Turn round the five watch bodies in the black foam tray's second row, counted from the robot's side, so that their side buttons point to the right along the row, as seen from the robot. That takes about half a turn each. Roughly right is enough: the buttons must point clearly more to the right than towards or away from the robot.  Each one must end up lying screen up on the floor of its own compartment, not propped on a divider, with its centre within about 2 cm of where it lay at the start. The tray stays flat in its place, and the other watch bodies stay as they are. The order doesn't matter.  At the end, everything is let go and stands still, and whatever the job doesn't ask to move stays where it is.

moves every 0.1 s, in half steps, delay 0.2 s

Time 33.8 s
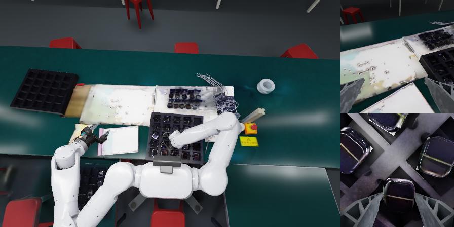C571 R512800290499600500576501565042e576691302 L400732309535559573591497459083e401688188

hold
R502500502500500500490
hold
hold
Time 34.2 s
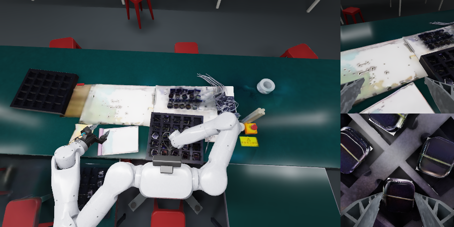C571 R512800290499600500576501565042e576691302 L400732309535559573591497459083e401688188

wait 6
R500494500
R500488500
R500470500
R498456500500498500490
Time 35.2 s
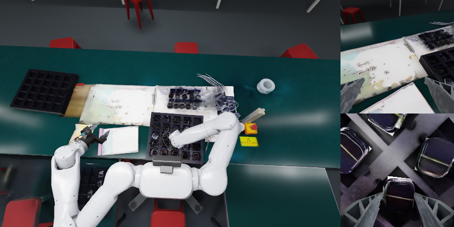C571 R512800290500600500576500565042e576690302 L400732309535559573591497459083e401688188

R496454502502480502490
R496460502502462502490
R498474502502436500490
R498486502502414500490
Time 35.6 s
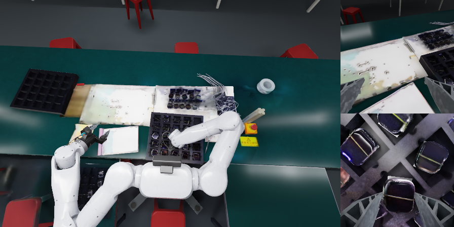C571 R512793290500600499569500573042e577685301 L400732309535559573591497459083e401688188

R500494498500408500490
R502498496498408500490e457448511
R502500496500410498490e429422515
R507498508504404496490
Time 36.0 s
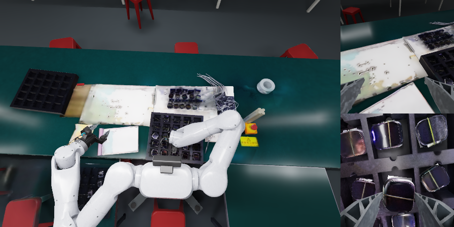C571 R511790290499600500514500599042e575680302 L400732309535559573591497459083e401688188

R504498506502404498490
R504498504502406498490
R506498504502406498490
R504498502502406498490
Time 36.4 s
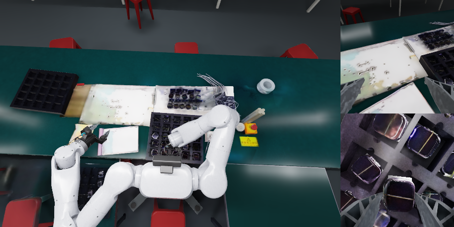C571 R511790290498600499447500585042e560666304 L400732309535559573591497459083e401688188

R504498504502408498490
R504500502502406498490
R506502502502422498490
R504504500502438498490
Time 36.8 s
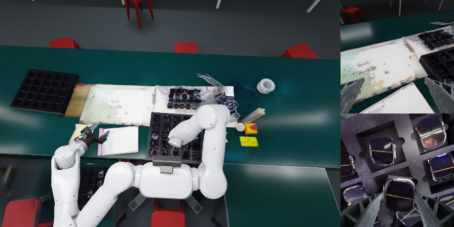C571 R511790290498600499405499531042e545656302 L400732309535559573591497459083e401688188

R502502498500468498490
R502500496500492498490e498502500
Re508504503
R496500496
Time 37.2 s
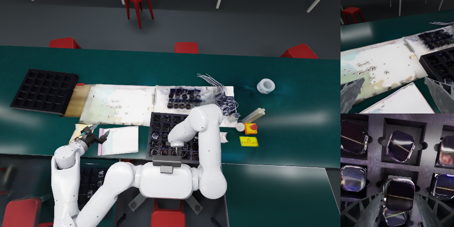C571 R512790290500600500400500496042e537653300 L400732309535559573591497459083e401688188

R498500494
R498500494
R498500494
hold
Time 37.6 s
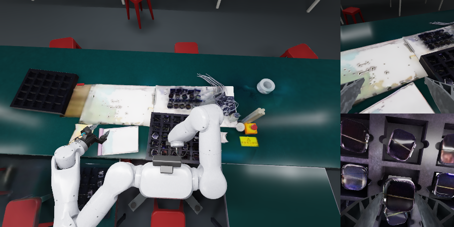C571 R512790291500600501400500497042e538653300 L400732309535559573591497459083e401688188

hold
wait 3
R500512500
R502522500
R504530500
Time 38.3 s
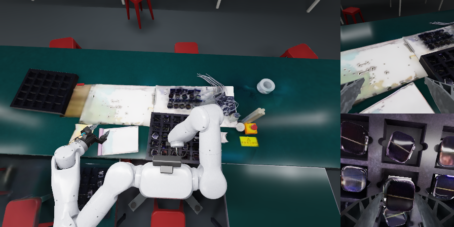C571 R512791290500600500400500496042e538654300 L400732309535559573591497459083e401688188

R502534500
R502528500
R502522500
R502514502500500500507e509516507
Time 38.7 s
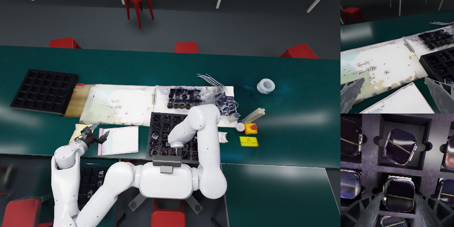C571 R512796290499600500400499497042e537659302 L400732309535559573591497459083e401688188

R502508502e513512507
R502502504500502500514
hold
R500500504500500500496
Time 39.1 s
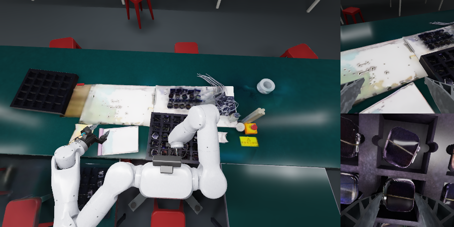C571 R512798289500600500400500496044e537662304 L400732309535559573591497459083e401688188

R494500502500500502492
R496500502500500500495
hold
hold
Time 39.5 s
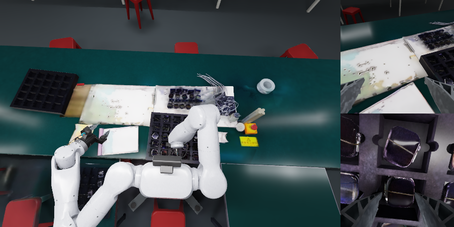C571 R512798290500600500400500497044e537662304 L400732309535559573591497459083e401688188

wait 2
R500494500
R500486500
R500476502502500500505
R500472502502500500505
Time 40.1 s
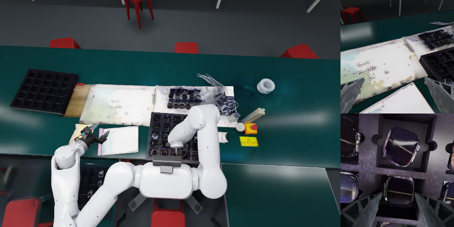C571 R512798290500600499400500497044e537661303 L400732309535559573591497459083e401688188

R476480504500502504500
R452490505501504508500
R426494509501508514500
R412496508501510514500
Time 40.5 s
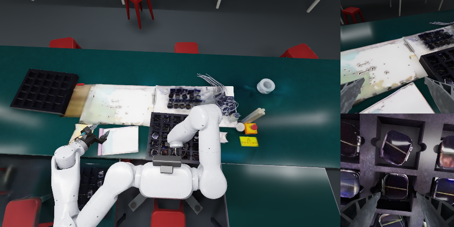C571 R509794290498600500400498498048e538658302 L400732309535559573591497459083e401688188

R404496509501510516500
R404498507501508516500e493532511
R420498506501508514500e495532510
R434498503499508510500
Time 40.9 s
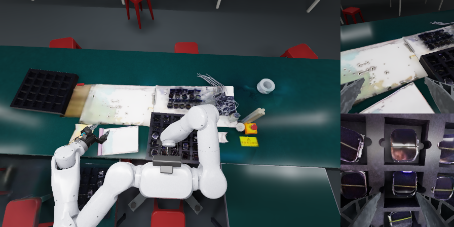C571 R492793292488599501401488504048e536661303 L400732309535559573591497459083e401688188

R460510503500504506500
R478522502
R490526499
R490524501
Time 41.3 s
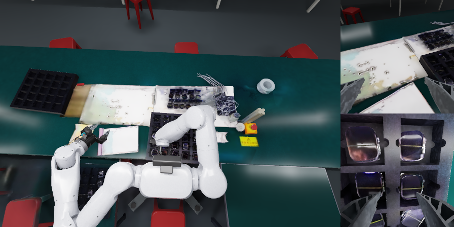C571 R480794292482598502402482508048e535667305 L400732309535559573591497459083e401688188

R492522503e503532508
R496520502e509530509
R500512498
R502504500
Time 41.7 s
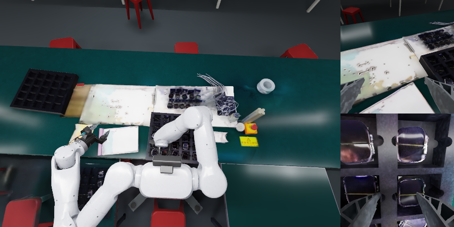C571 R479798293482598502402482508049e533671306 L400732309535559573591497459083e401688188

R504500500
R508498499
R510498499
R512498501e516504503
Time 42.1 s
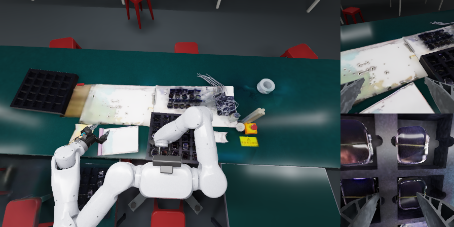C571 R479799292482598502402482508049e534673307 L400732309535559573591497459083e401688188

R510498503e516504503
R508496499
R504488500
R502480502
